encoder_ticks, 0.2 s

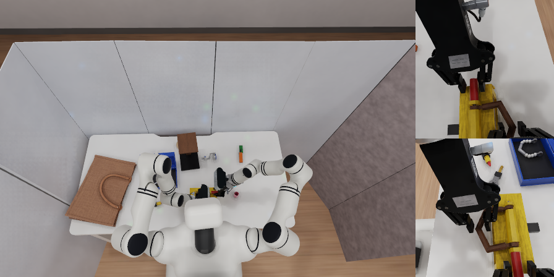R joints 75 72 -2 90 -56 21 -51, 289 -67 109, 0 42 -91, 100 -1 0, 28. L joints -108 -94 27 -113 2 32 75, 233 6 97, 19 -36 -91, -98 0 -21, 25. Camera -106 12 1395, 49 -3 -87, -3 -100 2
2897,2869,2027,3069,1409,2283,1469,28,818,974,2350,761,2066,2411,2900,25

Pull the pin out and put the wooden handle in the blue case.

2895,2886,2020,3056,1405,2274,1472,28,828,957,2350,783,2066,2407,2899,26
